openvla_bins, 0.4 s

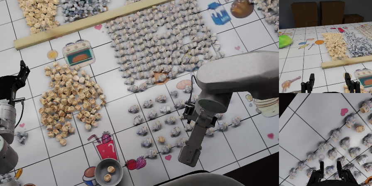R 161 83 842, 0 36 93, -92 -36 14, 30. L -353 -66 798, -18 -79 59, 98 -18 5, 70. Camera 877, 0 -36 -93

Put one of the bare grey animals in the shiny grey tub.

140 124 135 128 129 128 113 128 128 128 128 128 128 255
